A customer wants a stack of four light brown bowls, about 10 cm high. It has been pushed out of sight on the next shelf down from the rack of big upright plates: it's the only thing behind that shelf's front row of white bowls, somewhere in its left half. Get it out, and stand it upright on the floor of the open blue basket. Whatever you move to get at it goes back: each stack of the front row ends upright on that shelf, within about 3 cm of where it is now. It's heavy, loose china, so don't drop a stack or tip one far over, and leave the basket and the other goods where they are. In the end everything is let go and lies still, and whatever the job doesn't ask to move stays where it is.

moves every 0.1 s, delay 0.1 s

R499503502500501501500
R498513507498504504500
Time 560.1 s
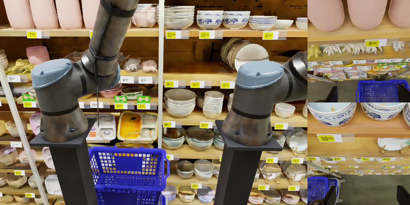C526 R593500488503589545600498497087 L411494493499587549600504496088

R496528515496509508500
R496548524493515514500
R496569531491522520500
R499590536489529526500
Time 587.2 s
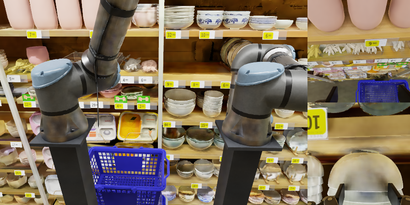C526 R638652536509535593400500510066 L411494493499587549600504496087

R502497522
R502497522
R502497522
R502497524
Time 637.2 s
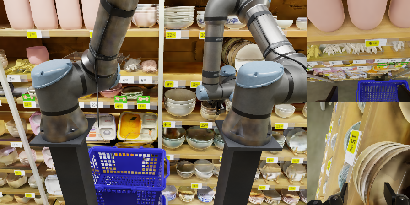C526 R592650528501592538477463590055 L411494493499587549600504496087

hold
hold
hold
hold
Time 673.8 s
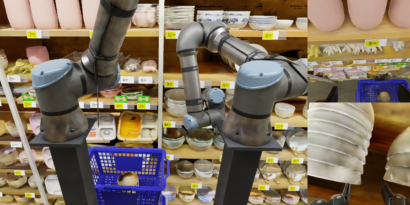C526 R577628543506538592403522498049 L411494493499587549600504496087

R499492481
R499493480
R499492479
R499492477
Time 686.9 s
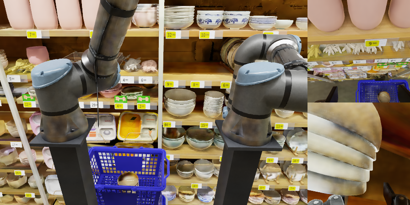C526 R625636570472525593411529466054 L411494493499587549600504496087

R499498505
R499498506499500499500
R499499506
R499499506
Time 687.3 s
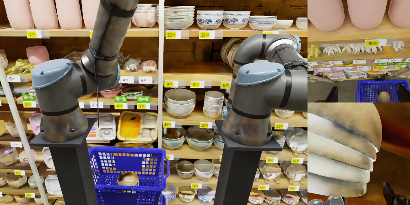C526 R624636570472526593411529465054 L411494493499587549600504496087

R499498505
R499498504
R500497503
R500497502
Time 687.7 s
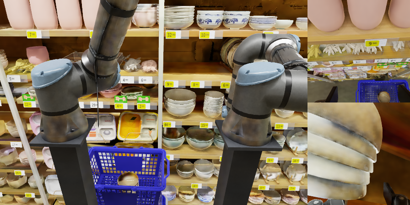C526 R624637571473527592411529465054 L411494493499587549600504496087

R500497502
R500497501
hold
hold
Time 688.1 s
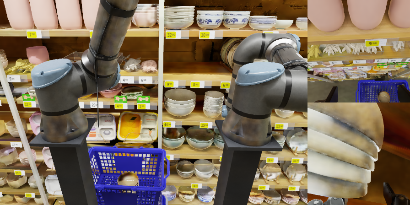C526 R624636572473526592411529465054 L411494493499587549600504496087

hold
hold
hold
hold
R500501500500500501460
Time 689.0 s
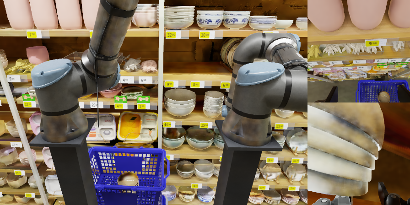C526 R624636572473526592411529465032 L411494493499587549600504496087

R500501500500500500475
R500501499500500500485
R500502499499500500485
R500502499499500500490
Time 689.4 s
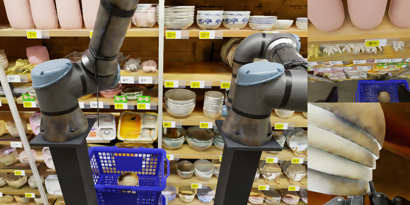C526 R624636572472526593411530465010 L411494493499587549600504496087

R500502499499500500490
R500502499499500500490
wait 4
R501501497
R501501494
R500501488
R500501483498500500490
R501500479
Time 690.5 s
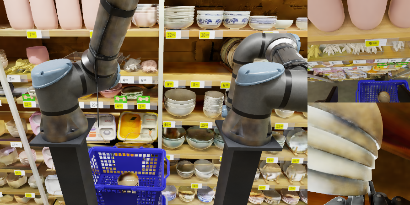C526 R623636570472527592411529465009 L411494493499587549600504496087

R501499482
R501498481
R501497480499500499491
R500496479498499499491
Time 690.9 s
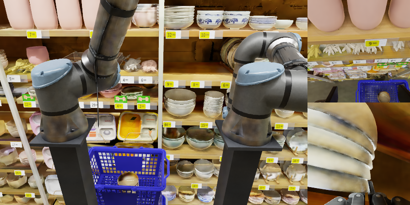C526 R623637566472528592411529464008 L411494493499587549600504496087

R500496478
R500495479
R500495479498500499492
R500495480
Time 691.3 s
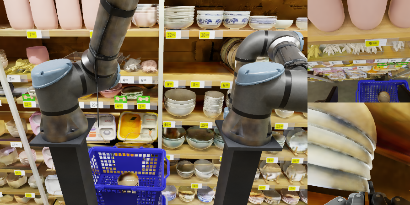C526 R623637560472530591412528463008 L411494493499587549600504496087

R500495480498500499492
R500495482
R500496483
R500496485499499499492
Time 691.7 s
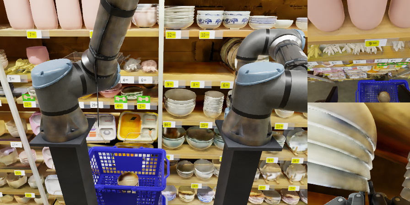C526 R622637555472532590412528462008 L411494493499587549600504496087

R500496487
R500496490
R500496491
R500496492499500499492
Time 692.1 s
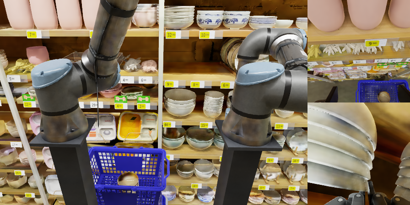C526 R622637552471533590412528461008 L411494493499587549600504496087

R500496492
R500496493
R501496493
R501496494
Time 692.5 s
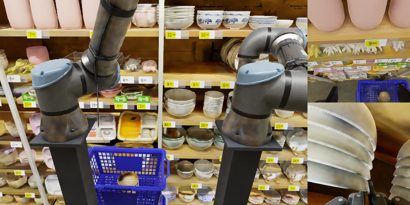C526 R622637550471535589412528461008 L411494493499587549600504496087

R501496494
R501496495
R501496495500500499492
R501496496
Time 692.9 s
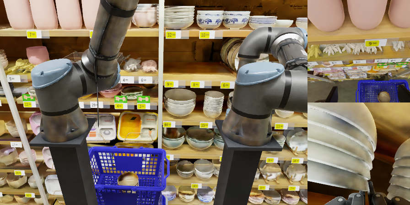C526 R622637548471535589412528461008 L411494493499587549600504496087

R501496496
R501496497
R501496498
R501496498
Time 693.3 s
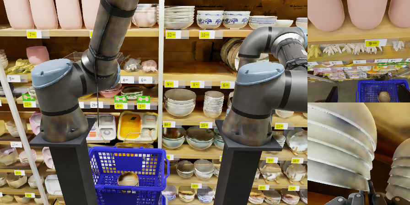C526 R622637547472535589412528461008 L411494493499587549600504496087

R501496497500500500492
R501496497
R501496497
R501496497
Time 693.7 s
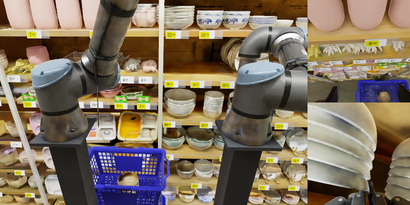C526 R622637546472536589412528461008 L411494493499587549600504496087

R501496497
R501496497500500500492
R501496498
R501496499
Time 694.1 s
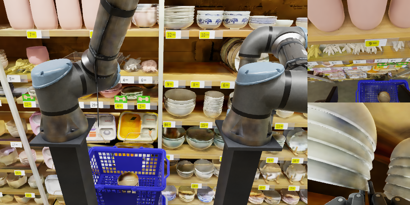C526 R621637545471536589412528461008 L411494493499587549600504496087

R501496500
R501496501
R500496501
R500496502
R500497501
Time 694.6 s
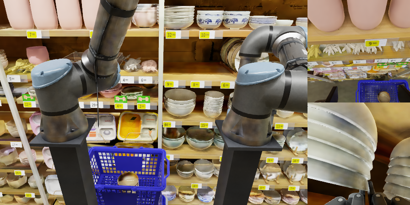C526 R622637545472536589412528461008 L411494493499587549600504496087

R500498501
hold
hold
hold
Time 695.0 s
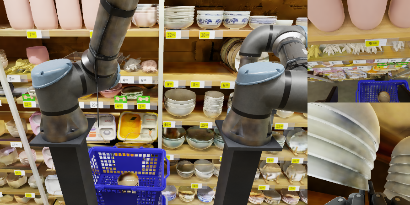C526 R622636545472536589412528461008 L411494493499587549600504496087

hold
R499501500499500500533
R499501500499500500533
R500501500499500500533
R500501500500500500533
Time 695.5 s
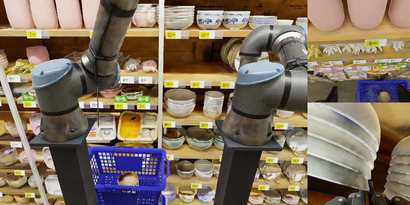C526 R622636545472536589412528461014 L411494493499587549600504496087

R500502500500500500523
R500501500500500500507
R500501500
R500502499
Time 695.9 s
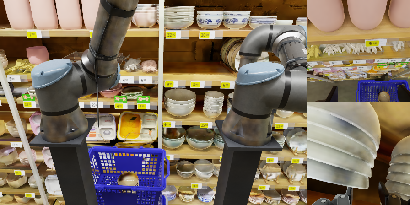C526 R622636545471536589412528461041 L411494493499587549600504496087

hold
hold
hold
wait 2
R502496495
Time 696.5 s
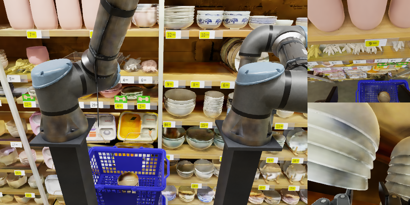C526 R622636545471536589412528460041 L411494493499587549600504496087

R504493491
R509484477
R513474465
R518463450
R522455439
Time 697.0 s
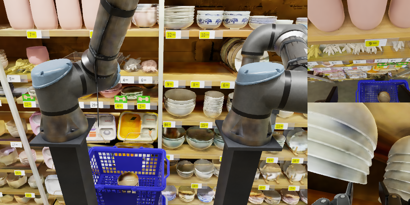C526 R623634540471536589412528460041 L411494493499587549600504496087

R523454435
R523454435
R518462447
R514469458
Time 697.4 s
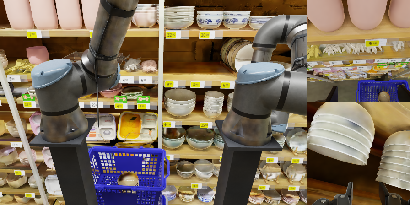C526 R628624525471536589412528460041 L411494493499587549600504496087

R509479473
R506486484
R503491492
R502495497
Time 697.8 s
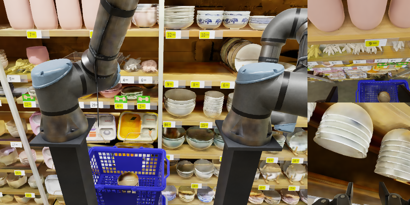C526 R630619517471536589412528460041 L411494493499587549600504496087

R501496499
R501497500
R501498500
hold
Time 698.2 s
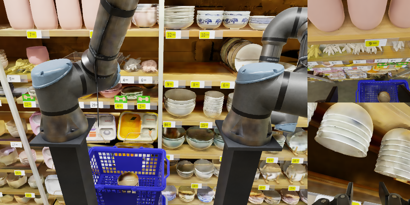C526 R631618516471536589412528460041 L411494493499587549600504496087

hold
hold
hold
hold
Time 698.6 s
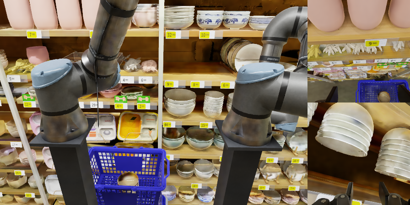C526 R631617516471536589412528460041 L411494493499587549600504496087

hold
hold
hold
hold
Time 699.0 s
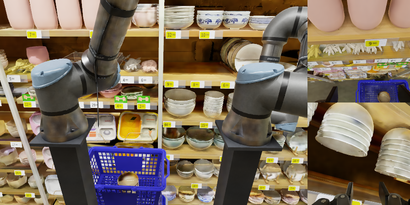C526 R631617516471536589412528460041 L411494493499587549600504496087

hold
hold
hold
hold
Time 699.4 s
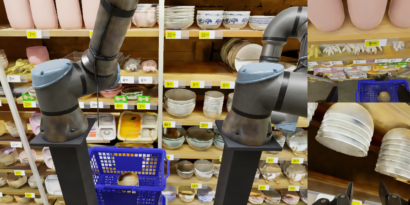C526 R631617516471536589412528461041 L411494493499587549600504496087

done
